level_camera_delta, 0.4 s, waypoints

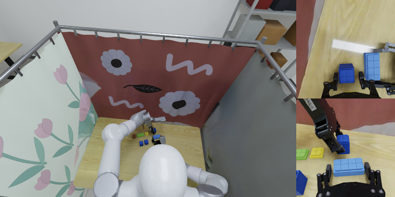R 119 1208 532, -22 34 91, 97 1 23, 70. L 85 1190 600, 33 94 6, 23 -2 -97, 45. Camera 1230, 2 77 63, 100 -3 0

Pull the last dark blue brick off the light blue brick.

R509467467499509500501 L488449501500500500526
